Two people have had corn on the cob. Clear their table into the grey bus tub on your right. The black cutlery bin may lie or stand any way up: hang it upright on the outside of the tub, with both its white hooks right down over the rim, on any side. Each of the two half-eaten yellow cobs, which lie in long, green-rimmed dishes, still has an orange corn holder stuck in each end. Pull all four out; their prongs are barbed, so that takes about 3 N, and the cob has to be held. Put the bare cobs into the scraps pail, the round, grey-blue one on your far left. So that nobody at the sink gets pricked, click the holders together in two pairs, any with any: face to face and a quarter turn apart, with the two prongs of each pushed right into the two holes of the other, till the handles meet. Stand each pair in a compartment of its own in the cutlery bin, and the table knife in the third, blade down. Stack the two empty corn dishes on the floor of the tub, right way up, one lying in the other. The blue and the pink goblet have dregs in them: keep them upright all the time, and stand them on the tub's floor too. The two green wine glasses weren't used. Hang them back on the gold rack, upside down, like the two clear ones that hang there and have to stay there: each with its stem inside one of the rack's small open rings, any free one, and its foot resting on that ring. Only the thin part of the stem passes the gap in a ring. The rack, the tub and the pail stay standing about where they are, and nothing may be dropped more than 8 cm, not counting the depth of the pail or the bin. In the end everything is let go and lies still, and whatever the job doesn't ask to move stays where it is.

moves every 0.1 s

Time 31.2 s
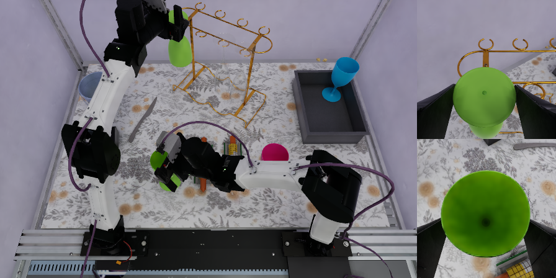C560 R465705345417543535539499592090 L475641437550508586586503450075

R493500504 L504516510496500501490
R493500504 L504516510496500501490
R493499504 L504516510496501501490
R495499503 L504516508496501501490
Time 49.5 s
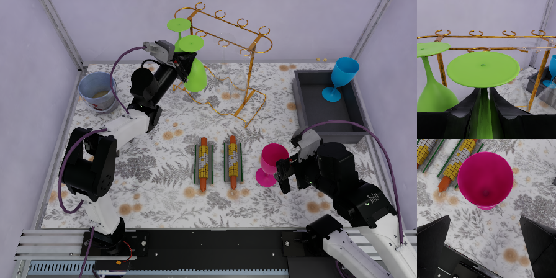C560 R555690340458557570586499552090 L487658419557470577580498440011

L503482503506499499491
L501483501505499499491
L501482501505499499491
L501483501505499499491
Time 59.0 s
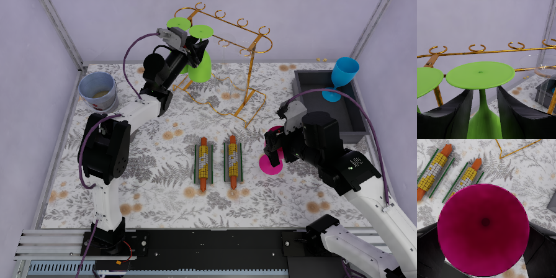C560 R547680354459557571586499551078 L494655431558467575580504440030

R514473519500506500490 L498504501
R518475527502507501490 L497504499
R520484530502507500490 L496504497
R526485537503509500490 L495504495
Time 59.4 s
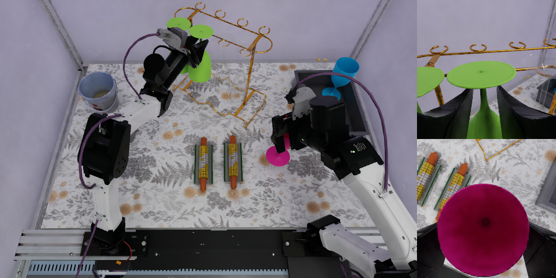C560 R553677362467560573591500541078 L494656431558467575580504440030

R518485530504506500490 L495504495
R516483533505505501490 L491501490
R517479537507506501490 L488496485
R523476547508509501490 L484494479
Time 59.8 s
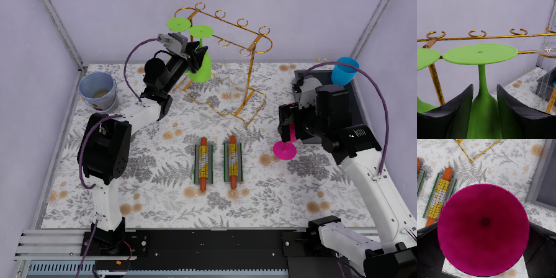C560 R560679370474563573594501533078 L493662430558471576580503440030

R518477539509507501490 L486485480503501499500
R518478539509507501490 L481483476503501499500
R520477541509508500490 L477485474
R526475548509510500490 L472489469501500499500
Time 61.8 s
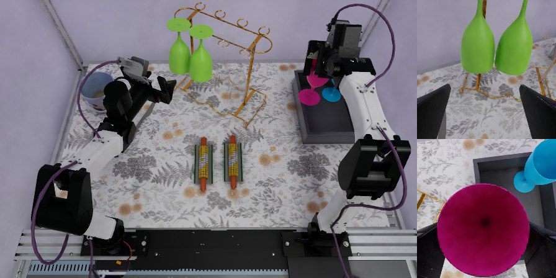C560 R588675421509560580599500489078 L462672406542499591591494458090

R532486532504513499490 L472526485485493502500
R531494527503513499490 L471526483484492503500
R530498524502513499490 L468531480483492503500
R529497526503512499490 L466533479482491503500
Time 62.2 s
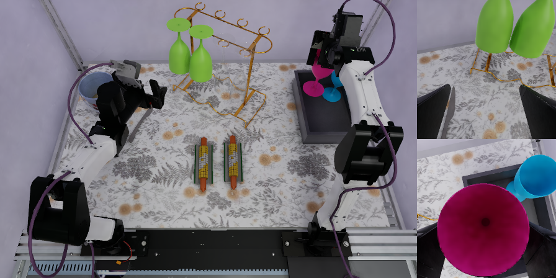C560 R593676430517559579598499480078 L454677402535512593594491466090

R527506522503511499490 L463534478481490504500
R523516513502509499490 L463535477480490504500
R518516508503507499490 L467534477481492504500
R515521509504506499490 L465535476481491504500
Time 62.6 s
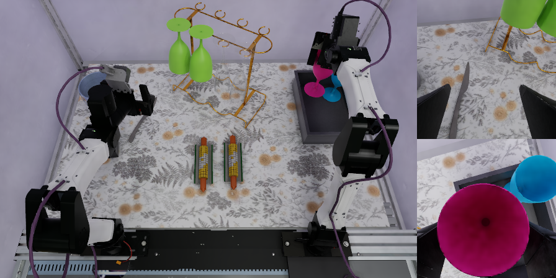C560 R596683433520561576597499475078 L444685397525527593597489477090

R514523511505505499490 L464535474480491504500
R514519512506504499490 L467533475482492504500
R511515519507504499490 L466533474481491504500
R509512525508504499490 L466532474481491503500
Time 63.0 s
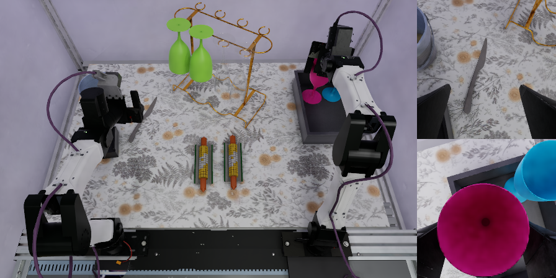C560 R596691433521563575597499474078 L435692393516541590599490487090

R508511527507504499490 L468529475482492503500
R506514527506504499490 L466528475482492503500
R505513526505504499490 L466527475482492504500
R504507526506503498490 L470523478484492503500
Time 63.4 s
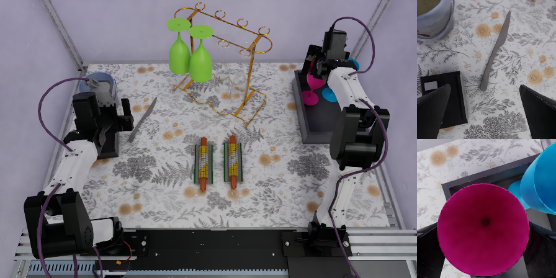C560 R597701438522563574596499472078 L424702386505557582600493499090

R503501523507503498490 L468524478483492503500
R503496521508502498490 L468524479483492503500
R504493518508502499490 L468523480483492503500
R505495515507502499490 L473522482485493503500
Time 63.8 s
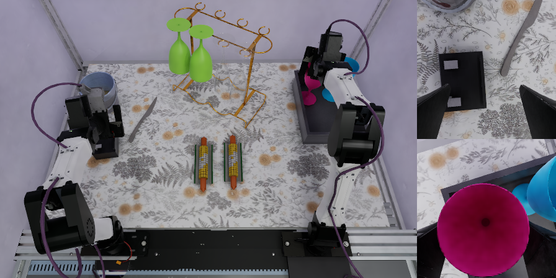C560 R597704441523562575596499472078 L414709381496569572600496509090

R505495513506502499490 L479519485488495502500
R505496511505502499490 L484516488490496501500
R504497509505502499490 L486513490492496501500
R504497509505502499490 L488511491493497500500
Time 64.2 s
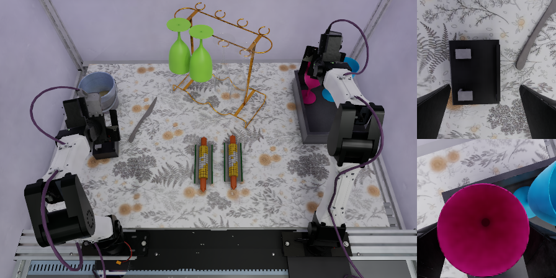C560 R597704442523560576596499472078 L410714378492575566599499513090

R504497508504502499490 L490508492495497500500
R504498507504502499490 L492508493496498500500
R504498507503502499490 L495508494497498500500
R504498507503502499490 L496511494497499499500
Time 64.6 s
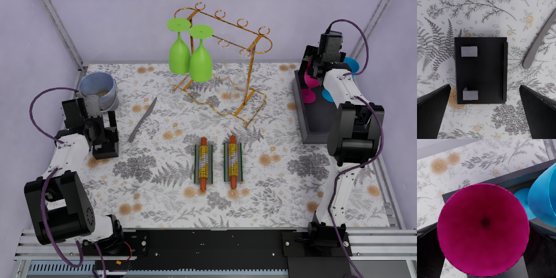C560 R597704443523559577596499472078 L408716377490576564599501514090

R504498506503502499490 L496513494497499499500
R503497505502502499490 L497512494497499499500
R502497503 L498511494497499499500
R501497501 L498508495
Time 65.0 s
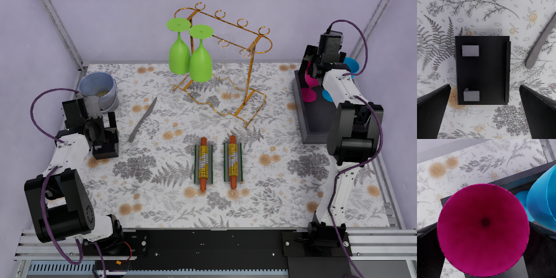C560 R598704444525558578595499470078 L407717377490577563599501515090

R500497501 L498507495
R500497501 L499507495
R500497501 L499506495
R500497501 L499506495
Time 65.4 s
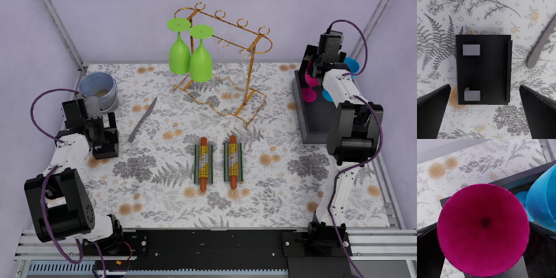C560 R598704444525558578595499470078 L407718376489578562599501515090

R500497500 L500505496
R500497500 L500503498
hold
hold
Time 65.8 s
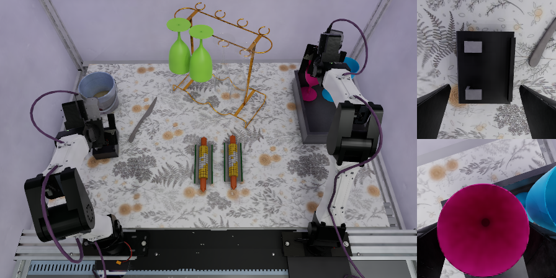C560 R598703445525557578595499470078 L407719376489578561599501516090

hold
R500501498
R500501498
hold
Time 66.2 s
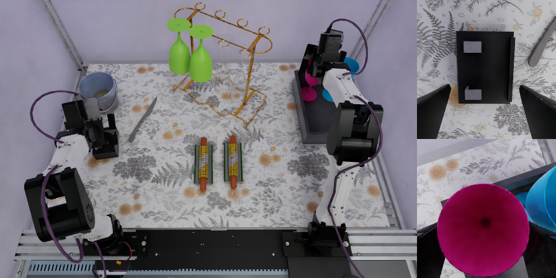C560 R598703445525558578595499470078 L407719376490578561599501516090

hold
hold
hold
R500500500500499500514 L500504500
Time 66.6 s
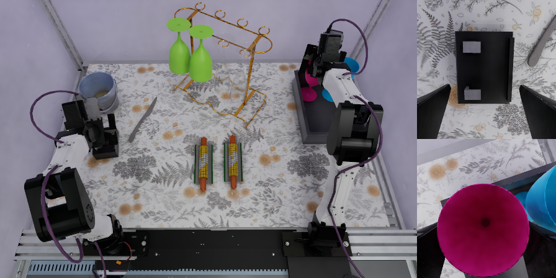C560 R598703445525558578595499470078 L407719376490578561599501515090

R500500500500499500513 L499507500501500500500
R499500500501499500512 L498516501
L497522503502499501500
R499499498 L498524505503499501500
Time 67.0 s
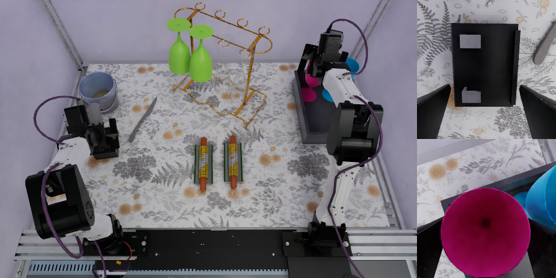C560 R598703445525558578595499470090 L407725374490580560599500516090

R499497497 L498523507504500501500
R497493492 L497514509505500502500
R496488488 L497507511505499502500
R493478481 L497499511505500502500
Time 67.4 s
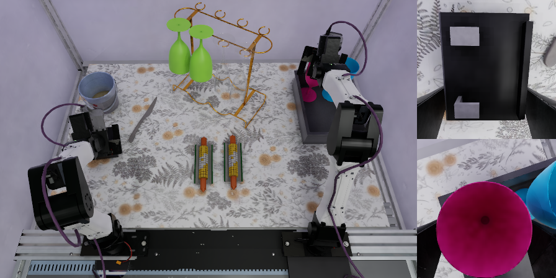C560 R598705443525559577595498470090 L407732374490579560599500516090

R491467477 L498496509505500502500
R489462474 L498496506503499501500
R489465474 L499497504
R490476475 L499497504
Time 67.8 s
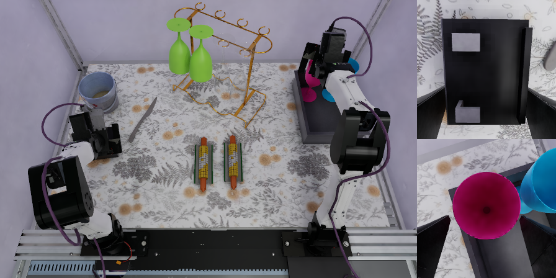C560 R595695438524556580596500471090 L407732375490578561599500516090

R493487477 L499497504
R495494479497501500500 L499497504
R497497483497502500500 L499497503
R497495484498502500500 L499498503
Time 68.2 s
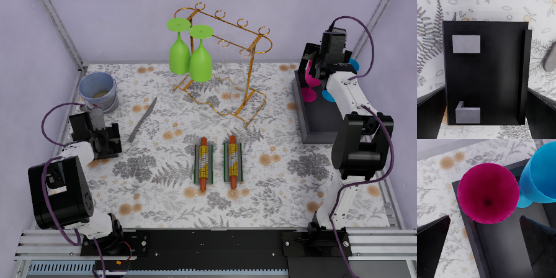C560 R594693434524557579596499472090 L407732375490578562599500516090

R497493484 L499498502
R497492483 L499498502
R497490484 L499498502
R498490485 L499498502
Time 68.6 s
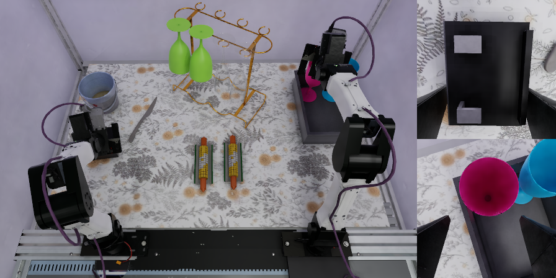C560 R593691432523557579596499472090 L406732375489578562599501516090

R499493487 L500498502
R500496489 L500498502
R500498490 L500498502
R500499491 L500498502
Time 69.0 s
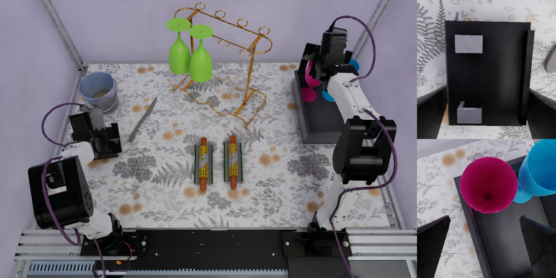C560 R593690431524556579596499472090 L406732375489578562599501517090

R500499491 L500498502
R500498491 L499498502
R500497493
R500496496
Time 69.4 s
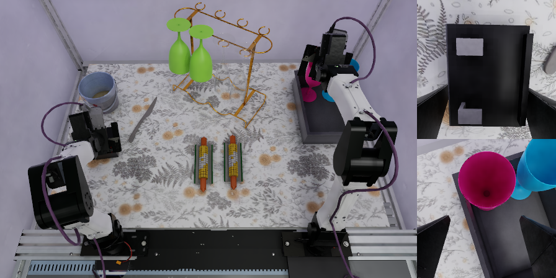C560 R593690429525557578596499471090 L406731376489577562599501517090

R500498498
hold
R500502500
hold
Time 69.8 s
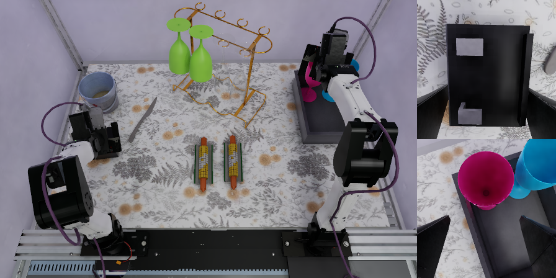C560 R593689429525557578595499470090 L406731376489577562599501517090

hold
hold
L501500499500501500470
L501500499500501500470
L501500499500501500479
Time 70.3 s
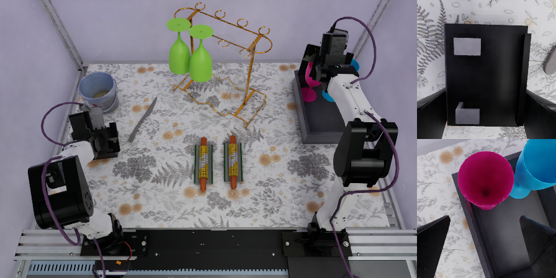C560 R593689429525557578595499470090 L406731376489577562599501517080

L501500499500501500481
L501500499500501500481
L501500499500501500481
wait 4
L501493500
L501486499
L502471499500500500490
L503457499499499499490
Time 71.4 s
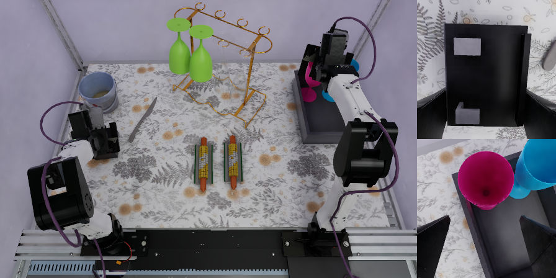C560 R593689429525557578595499470090 L407729375490579561599500516080

L503453502
R496501495500498498500 L511453500498496496490
R492502489501497496500 L522461494492493492490
R492502489501498497500 L521476490490493492490
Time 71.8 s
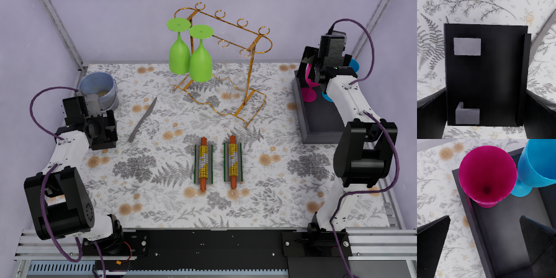C560 R591692427524559577596498471090 L410715378492579561599498516080

R487498479503496493500 L522480488489490491490
R484490475506495489500 L522486486487488490490
R482490468507494487500 L524486486486487489490
R479488468508493485500 L526485489487487489490
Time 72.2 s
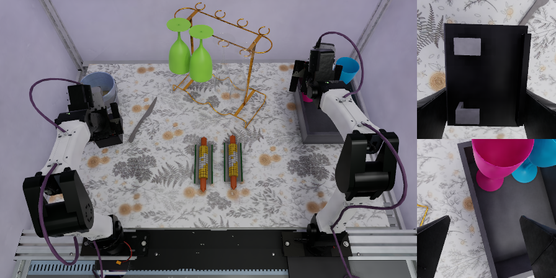C560 R584694417523557579597491478090 L417708377496584554597491522080

R480488471509493485500 L525488488486486489490
R481492470509493484500 L525491486484486488490
R489493480507496487500 L518494488487488491490
R488493480508496487500 L518494489487488491490
